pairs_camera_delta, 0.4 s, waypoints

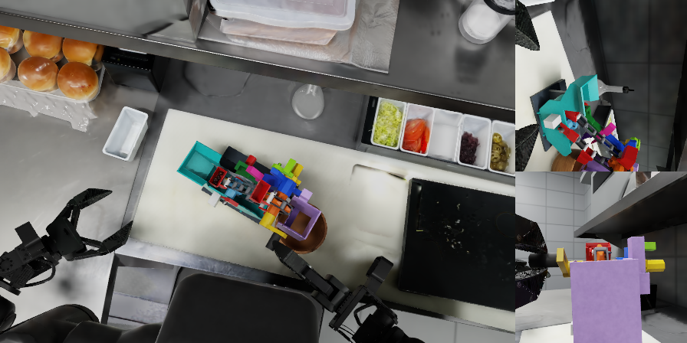R 36 153 855, -76 -63 16, 0 24 97, 18. L -294 73 940, 77 -50 39, 61 75 -24, 85. Camera 1110, 0 -24 -97

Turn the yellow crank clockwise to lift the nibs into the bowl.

R: position x=+3 y=+4 z=+6 rotation rx=+0.0 ry=-0.2 rz=-0.1 grip=-12 | L: position x=+0 y=+0 z=+0 rotation rx=+0.0 ry=+0.0 rz=-0.1 grip=+1
